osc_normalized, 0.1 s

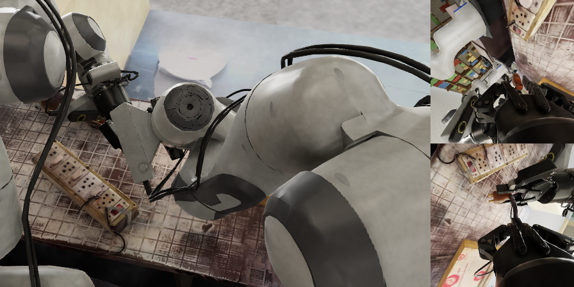R 436 146 201, 45 32 -84, 69 47 55, 11. L 386 190 160, -69 -60 -41, 67 -32 -67, 40. Camera -96 -72 953, 57 11 -82, 19 -98 0

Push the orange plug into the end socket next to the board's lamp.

[0.000, 0.000, 0.000, 0.000, 0.000, 0.000, 1.00, 0.000, 0.001, 0.003, 0.000, 0.000, 0.000, 1.00]
